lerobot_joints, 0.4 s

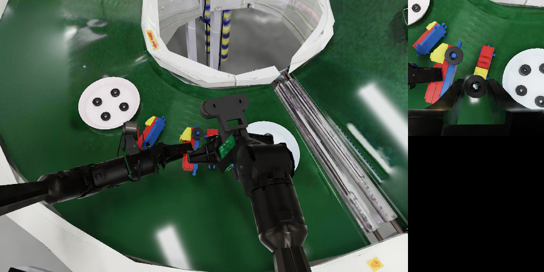R joints 24 102 -91 12 52 -9, 414 -72 186, 44 35 -83, 50 -86 -10, 27. L joints -25 111 -48 38 -57 -99, 403 -5 131, 59 -79 -13, 7 22 -97, 31. Camera 168 -115 748, 41 13 -90, 27 -96 -1
{"right_j1.pos": 23.6, "right_j2.pos": 102.4, "right_j3.pos": -91.3, "right_j4.pos": 11.7, "right_j5.pos": 52.1, "right_j6.pos": -8.5, "right_grip.pos": 31, "left_j1.pos": -25.3, "left_j2.pos": 111.5, "left_j3.pos": -48.1, "left_j4.pos": 37.8, "left_j5.pos": -56.7, "left_j6.pos": -98.6, "left_grip.pos": 36}

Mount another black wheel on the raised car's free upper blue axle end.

{"right_j1.pos": 29.0, "right_j2.pos": 95.7, "right_j3.pos": -80.0, "right_j4.pos": 16.7, "right_j5.pos": 44.5, "right_j6.pos": -12.8, "right_grip.pos": 0, "left_j1.pos": -25.3, "left_j2.pos": 111.5, "left_j3.pos": -48.1, "left_j4.pos": 37.8, "left_j5.pos": -56.7, "left_j6.pos": -98.6, "left_grip.pos": 0}
